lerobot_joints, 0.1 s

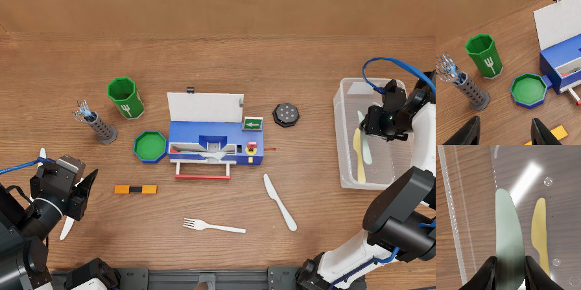R joints -29 110 91 -61 -16 -17, 377 -417 120, 28 15 -95, -17 -97 -20, 21. L joints 27 35 46 -48 38 39, 228 246 254, 82 -28 -51, -42 -89 -19, 39. Camera 53 -32 861, 35 1 -94, -1 -100 -1
{"right_j1.pos": -29.4, "right_j2.pos": 109.5, "right_j3.pos": 91.0, "right_j4.pos": -60.7, "right_j5.pos": -15.6, "right_j6.pos": -16.9, "right_grip.pos": 23, "left_j1.pos": 26.6, "left_j2.pos": 35.2, "left_j3.pos": 46.1, "left_j4.pos": -48.4, "left_j5.pos": 37.7, "left_j6.pos": 39.0, "left_grip.pos": 42}

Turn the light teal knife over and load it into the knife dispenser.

{"right_j1.pos": -26.9, "right_j2.pos": 104.6, "right_j3.pos": 96.5, "right_j4.pos": -65.6, "right_j5.pos": -19.0, "right_j6.pos": -13.5, "right_grip.pos": 16, "left_j1.pos": 23.7, "left_j2.pos": 32.4, "left_j3.pos": 41.3, "left_j4.pos": -43.4, "left_j5.pos": 40.1, "left_j6.pos": 39.3, "left_grip.pos": 42}
